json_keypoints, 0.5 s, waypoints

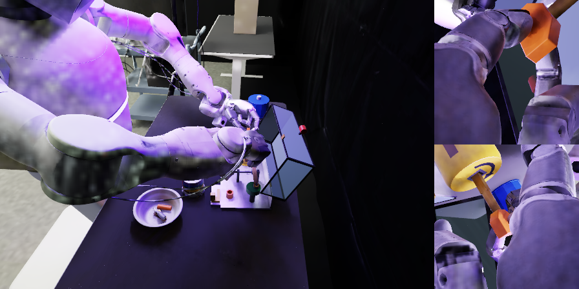R 519 85 106, -15 51 -85, -96 -28 0, 80, tips -60 -47 196, -59 -145 201, -27 -77 97, -7 -80 92, 12 -87 82. L 527 155 131, 23 -92 -31, 96 26 -6, 7, tips -43 83 185, -41 104 190, -27 81 97, -7 82 90, 12 88 79. Camera 516 -567 653, -10 77 -63, 99 13 0
{"right": {"points": [536.9, 23.9, 207.4, 566.8, 98.7, 105.5, 470.9, 70.5, 105.6], "thumb": [-59.7, -47.3, 195.8], "index": [-59.2, -144.9, 201.4], "middle": [-27.5, -77.4, 97.4], "ring": [-7.3, -79.9, 92.3], "little": [11.9, -86.8, 81.9]}, "left": {"points": [499.2, 265.4, 167.8, 540.3, 158.3, 130.0, 514.3, 151.2, 131.7], "thumb": [-42.5, 83.0, 185.3], "index": [-41.4, 104.0, 190.5], "middle": [-26.6, 80.9, 96.5], "ring": [-7.1, 82.1, 89.6], "little": [12.1, 88.3, 79.1]}}

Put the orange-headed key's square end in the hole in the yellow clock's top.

{"right": {"points": [536.9, 23.8, 207.3, 567.8, 99.1, 105.4, 469.8, 70.2, 105.5], "thumb": [-59.6, -47.9, 195.9], "index": [-58.9, -144.2, 201.5]}, "left": {"points": [498.4, 265.8, 154.3, 536.1, 157.8, 116.6, 516.9, 152.5, 117.9], "thumb": [-42.6, 82.9, 185.4], "index": [-41.3, 103.9, 190.4]}}
